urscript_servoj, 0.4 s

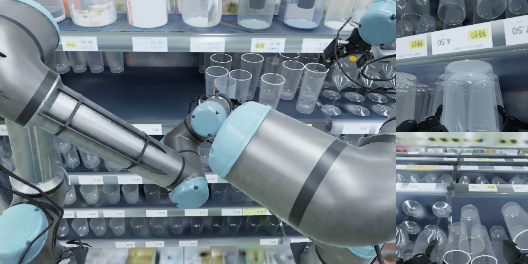R joints 45 -126 110 -96 -70 -42, 379 -435 223, 49 0 -87, -2 100 -1, 87. L joints 8 -78 122 -178 -32 -41, 431 -114 79, 89 -24 -38, 26 97 0, 70. Camera -339 7 557, 78 -4 -62, -3 -100 2
servoj([0.7825, -2.2053, 1.9215, -1.6695, -1.2165, -0.7346]) # right
rq_move(1) # right
servoj([0.1369, -1.3587, 2.1232, -3.1028, -0.5505, -0.7242]) # left
rq_move(52) # left

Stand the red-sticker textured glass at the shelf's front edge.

servoj([0.1115, -1.5107, 2.3265, -3.2217, -0.5966, -0.6425]) # left
rq_move(168) # left
